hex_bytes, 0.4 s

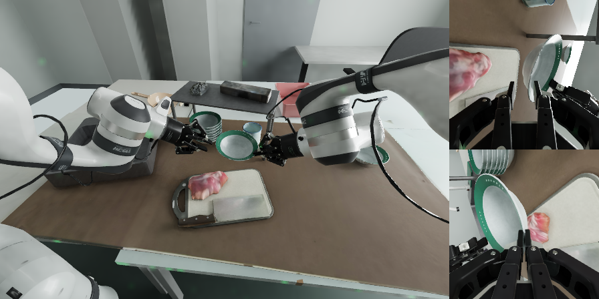R 104 449 505, -69 59 43, 50 81 -30, 5. L -72 422 519, 75 63 23, 60 -78 19, 30. Camera 623, -1 65 76, 100 2 0

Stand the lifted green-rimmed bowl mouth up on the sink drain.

7FA804802800800800FF67F88007EB802800801A8D
